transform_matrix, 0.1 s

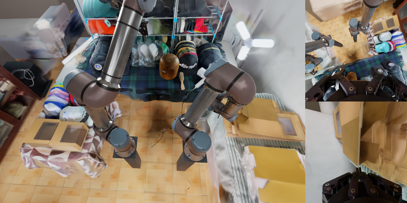R 420 -635 84, 26 -80 -54, 6 57 -82, 3. L 416 144 587, 0 1 -100, 34 94 1, 88. Camera -280 6 1073, 53 5 -85, 5 -100 -3
right matrix: -0.963 0.057 0.264 0.420 -0.186 0.567 -0.802 -0.635 -0.195 -0.821 -0.536 0.084; gripper: 0.003
left matrix: -0.941 0.338 0.003 0.416 0.338 0.941 0.006 0.144 -0.001 0.006 -1.000 0.587; gripper: 0.088

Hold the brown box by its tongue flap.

right matrix: -0.963 0.057 0.264 0.419 -0.185 0.571 -0.800 -0.636 -0.196 -0.819 -0.539 0.086; gripper: 0.000
left matrix: -0.941 0.338 0.003 0.415 0.338 0.941 0.006 0.144 -0.001 0.006 -1.000 0.587
